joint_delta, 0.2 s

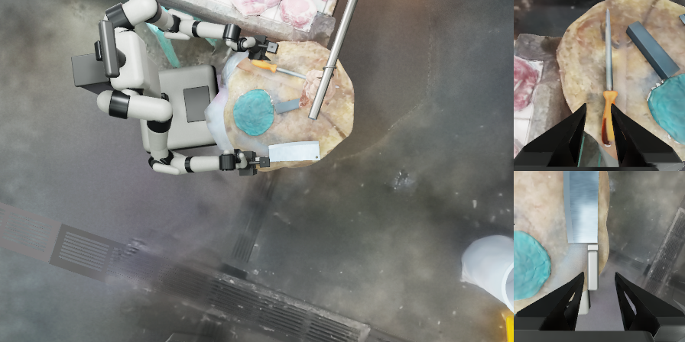R joints 14 40 30 -125 45 87 -1, 435 -405 88, 40 -3 -92, -8 -100 0, 49. L joints -1 7 -20 -118 4 77 -4, 558 48 99, 56 -25 -79, -41 -91 0, 38. Torso joints 664. Base. Camera 499 -449 2003, -3 1 -100, 99 -13 -3

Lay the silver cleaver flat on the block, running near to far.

R539511540473510475479501 L500500500500500500500501 B500500500
